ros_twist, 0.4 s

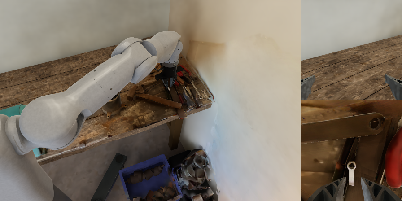R 286 -674 27, -8 -3 -100, 9 -100 3, 17. L 260 499 221, 84 -48 -26, -50 -87 -1, 83. Camera -357 -321 846, 57 -22 -79, -37 -93 0

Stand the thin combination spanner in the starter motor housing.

right_twist: {linear: {x: -0.001, y: 0.001, z: -0.013}, angular: {x: 0.00, y: 0.00, z: 0.00}}
right_gripper: {position: 0.017}
left_twist: {linear: {x: 0.000, y: 0.000, z: 0.000}, angular: {x: 0.00, y: 0.00, z: 0.00}}
left_gripper: {position: 0.083}
